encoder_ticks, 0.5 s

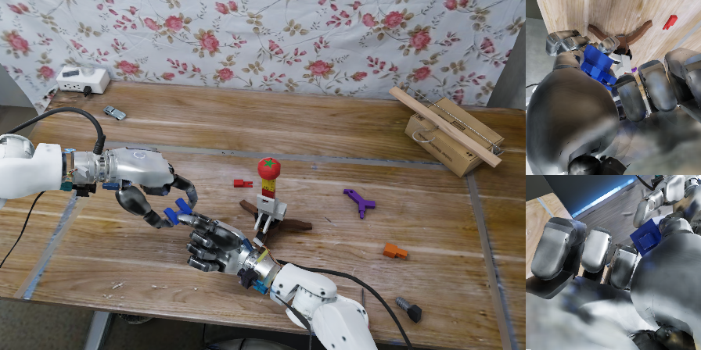R joints -63 -14 -25 -106 51 -30 16, 427 148 217, 24 74 63, -45 -49 75, 35, tips 30 -136 246, 29 -184 246, 29 -143 144, 51 -138 138, 63 -148 117. L joints 45 63 13 -103 9 -40 -43, 433 153 218, -18 -30 -94, 78 -63 5, 38, tips -45 147 230, -45 196 230, -14 157 133, 6 159 130, 23 168 117. Camera 36 -36 891, 60 4 -80, 6 -100 0
1332,1887,1764,839,2625,1710,2230,35,30,-136,246,29,-184,246,29,-143,144,51,-138,138,63,-148,117,2556,2767,2197,877,2148,1592,1564,38,-45,147,230,-45,196,230,-14,157,133,6,159,130,23,168,117

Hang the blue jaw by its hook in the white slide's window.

1332,1887,1765,841,2625,1711,2229,0,30,-136,246,29,-184,246,29,-143,144,51,-138,138,63,-148,117,2535,2784,2189,876,2104,1596,1536,58,-49,138,232,-47,203,231,-14,157,133,6,159,130,23,168,117
